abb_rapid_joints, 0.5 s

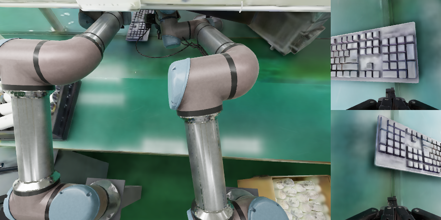R joints 103 -33 58 -145 -85 102, 868 101 75, 47 20 -86, 88 1 48, 1. L joints 89 -33 53 -129 -101 -87, 908 327 75, 33 -20 -92, -93 7 -35, 1. Camera 78 -1 768, 40 5 -91, 6 -100 -3
T_ROB_R: MoveAbsJ [103.4,-33.4,58.0,-145.0,-84.8,102.3], vmax, fine, tool0;
T_ROB_R: g_MoveTo 0.6;
T_ROB_L: MoveAbsJ [88.5,-33.4,52.9,-129.3,-101.5,-86.5], vmax, fine, tool0;
T_ROB_L: g_MoveTo 0.6;

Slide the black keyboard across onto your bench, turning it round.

T_ROB_R: MoveAbsJ [104.9,-20.4,33.2,-134.6,-84.9,114.6], vmax, fine, tool0;
T_ROB_R: g_MoveTo 0.0;
T_ROB_L: MoveAbsJ [89.0,-26.7,40.4,-123.5,-102.9,-90.8], vmax, fine, tool0;
T_ROB_L: g_MoveTo 0.0;
